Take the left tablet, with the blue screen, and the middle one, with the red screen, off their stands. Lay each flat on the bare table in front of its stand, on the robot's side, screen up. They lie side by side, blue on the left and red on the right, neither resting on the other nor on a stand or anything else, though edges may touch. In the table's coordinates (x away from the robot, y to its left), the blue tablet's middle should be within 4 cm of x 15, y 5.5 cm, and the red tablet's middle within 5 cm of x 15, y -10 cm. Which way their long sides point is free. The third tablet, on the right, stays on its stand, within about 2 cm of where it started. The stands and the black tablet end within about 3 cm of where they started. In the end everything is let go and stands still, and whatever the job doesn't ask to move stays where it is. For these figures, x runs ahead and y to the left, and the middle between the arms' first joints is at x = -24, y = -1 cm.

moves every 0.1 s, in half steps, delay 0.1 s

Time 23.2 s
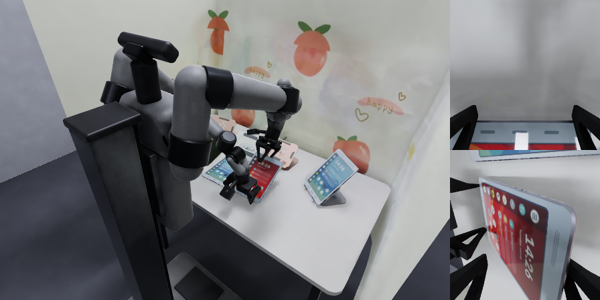C535 R541669468470587461553549569073e539576414 L518690438503600503422501562089e451596484

R498546507498500501517
R498546507500500500510
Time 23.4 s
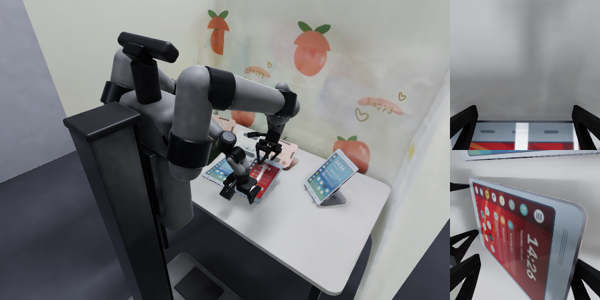C535 R542673469469587461553550568084e538579416 L518690438503600503422501562089e451596484

R498548507500500500506e479528525
R499548508e476528528
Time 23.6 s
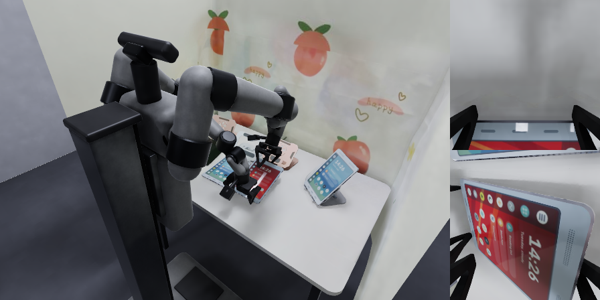C535 R542677470470587461554549568089e536581418 L518690438503600503422501562089e451596484

R502534512503498497500
R504520517509498495500
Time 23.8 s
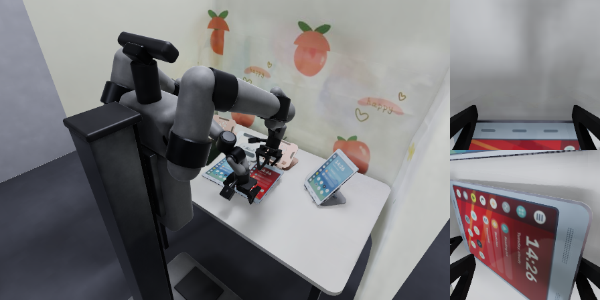C535 R543681470470587462554549569089e535583419 L518690438503600503422501562089e451596484

R510512518511500491500
R511510519512500490500
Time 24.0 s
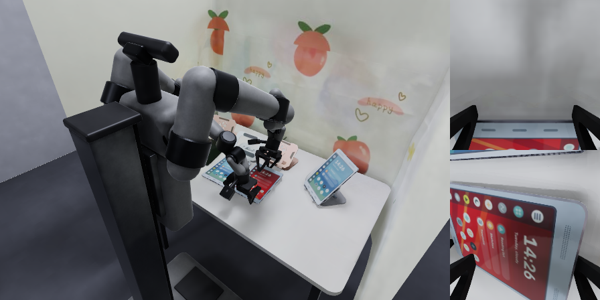C535 R544682472472590465555545571089e535584419 L518690438503600503422501562089e451596484

R506494513506500495500
R507480505
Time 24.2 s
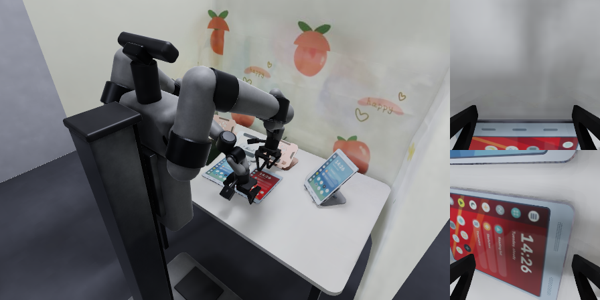C535 R543682474475591468554541573089e535583419 L518690438503600503422501562089e451596484

R508464501 L493472501
R503454500502502499500 L484444503
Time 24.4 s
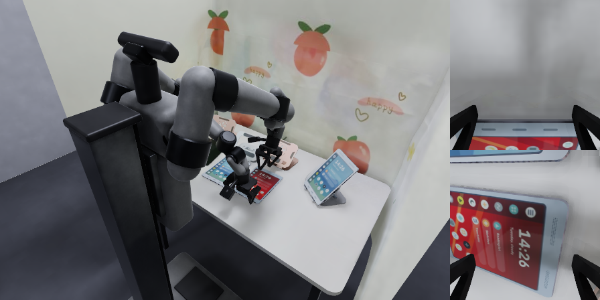C535 R545679475475592468555540573089e536581419 L517689437504600503422501563089e450595485

R500450497505502496500 L464420522
R503452495506502492500 L443414547
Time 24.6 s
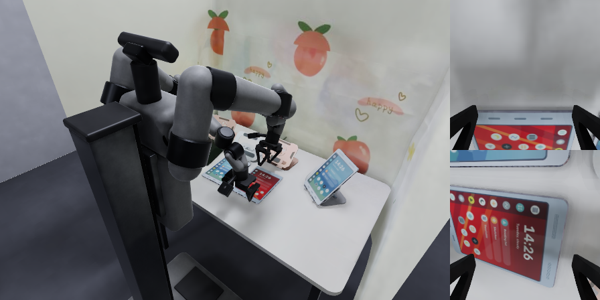C535 R543673475475592470555539574089e537577417 L515680437505600502423503564089e447590487

R506456492505504491500 L423426569
R505454491506504492500 L419438578
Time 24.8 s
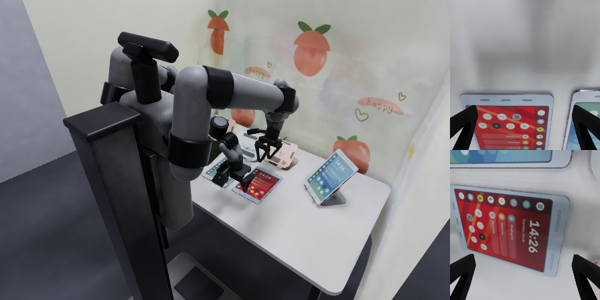C535 R543670475477593472556536574089e538574415 L510674441504600502422502563089e441584489

R502452490508502491500 L414450582e387432508
R503454487508504491500 L411456581501500502500e382436496
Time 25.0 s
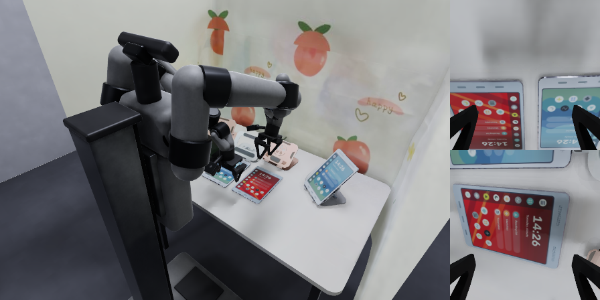C535 R543664474480595475557532575089e539569412 L499667450503600503422501563089e428575490

R501454489508504491500 L411466584
R501456486508504491500 L416468590
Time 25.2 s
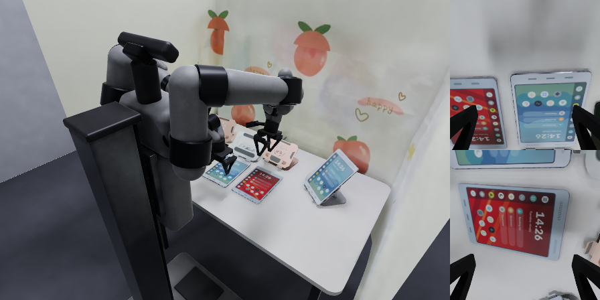C535 R542659474482596479559528576089e540565409 L491664458503600503423501564089e418569489

R500458484506502492500 L415472589
R499460483506502492500 L411476587
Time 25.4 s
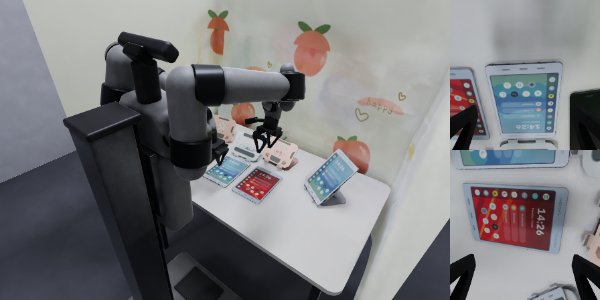C535 R541654473484597481559524577089e540561406 L483661467504600503423501564089e409563486

R500474487505504493500 L415482586
R502484490 L421484586
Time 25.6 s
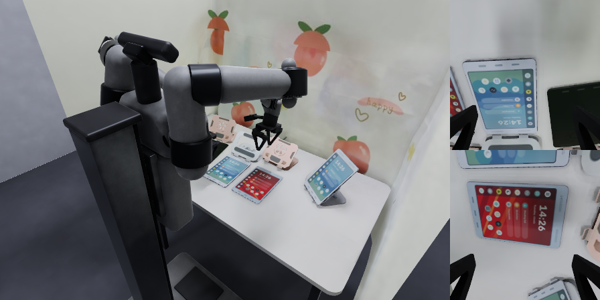C535 R541652472486598483560522577089e540559404 L477659472504600503423501564089e403560484

R505496493 L443490566501500502500
R503500495 L463492543
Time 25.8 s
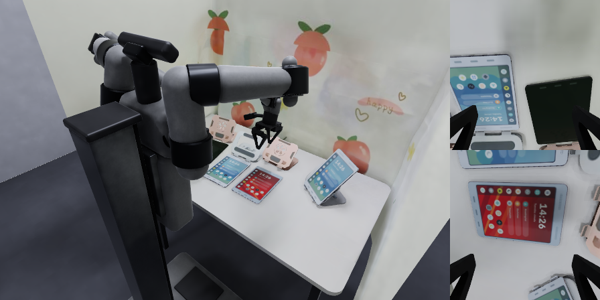C535 R541650471486598484561521577089e540558403 L468658481503600503423500563089e397557480

R502504496 L487496519
R501504494 L496496508
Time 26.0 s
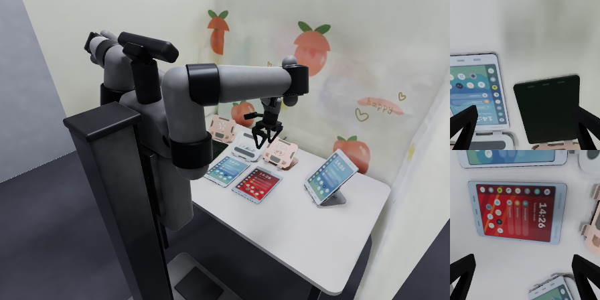C535 R541650471486598484561521577089e540557403 L467658483503600503423500564089e396556479

R502504496 L499498506
R502504496 L501498504
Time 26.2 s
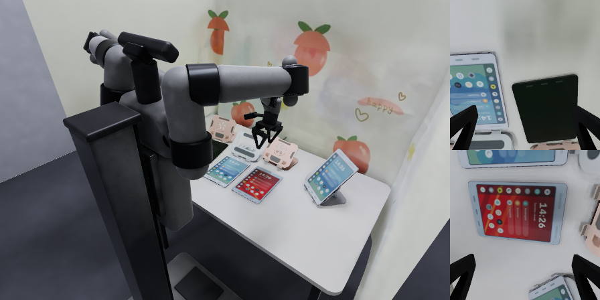C535 R541650471486598484561521577089e540557403 L467658483503600503423500564089e396556479

R502504496 L501498504
R500504497
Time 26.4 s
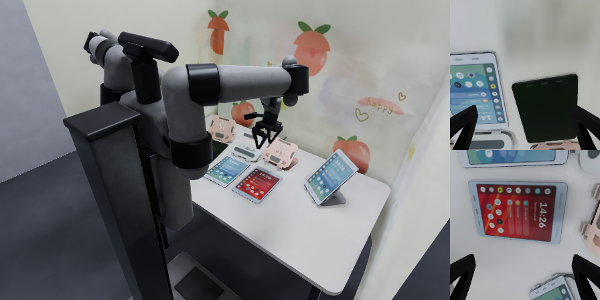C535 R541650471487598484561521576089e540557403 L467658483503600503423500564089e396556479

hold
hold
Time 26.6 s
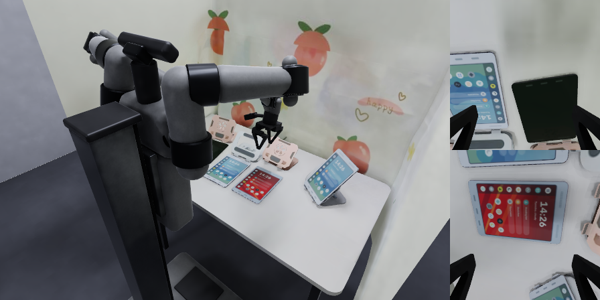C535 R541650471487598484561521576089e540557403 L467658483503600503423500564089e396556479

hold
hold
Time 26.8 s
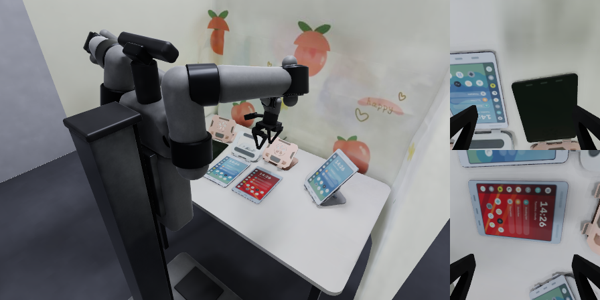C535 R541650471487598484561521576089e540557403 L467658483503600503423500564089e396556479

hold
hold
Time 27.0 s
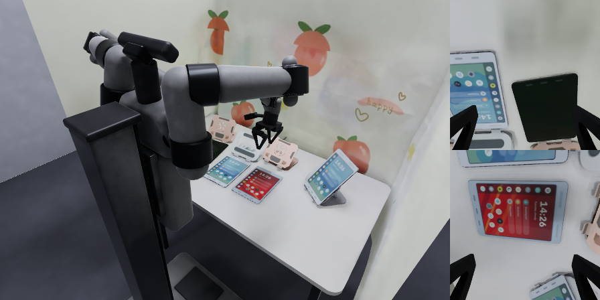C535 R541650471487598484561521576089e540557403 L467658483503600503423500564089e396556479

hold
hold
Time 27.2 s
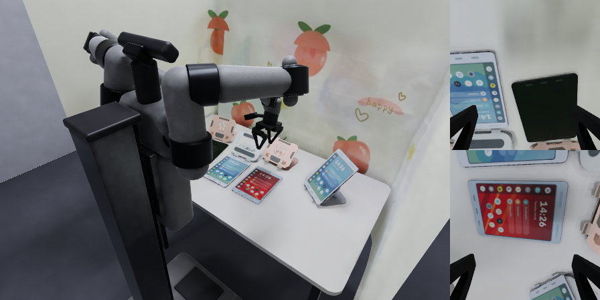C535 R541650471487598484561521576089e540557403 L467658483503600503423500564089e396556479

hold
hold
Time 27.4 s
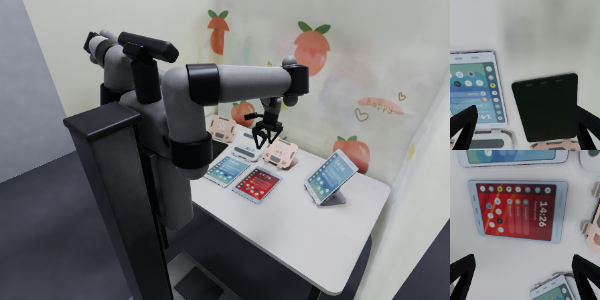C535 R541650471487598484561521576089e540557403 L467658484503600503423500564089e396556479

hold
hold
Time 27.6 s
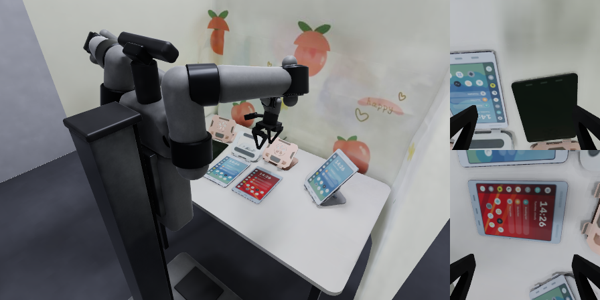C535 R541650471487598484561521576089e540557403 L467658484503600503423500564089e396556479

done
